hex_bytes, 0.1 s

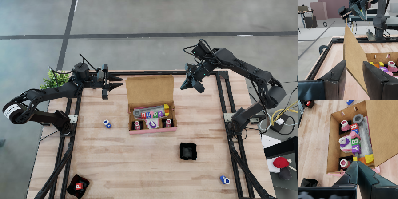R 164 817 453, -68 65 -35, -7 42 91, 0. L -147 821 488, 99 14 9, 8 5 -100, 21. Camera 1041, 0 90 43, 100 0 0

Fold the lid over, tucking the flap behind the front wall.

7F980880C800800800FFF8017D680E7FE8297F6B96
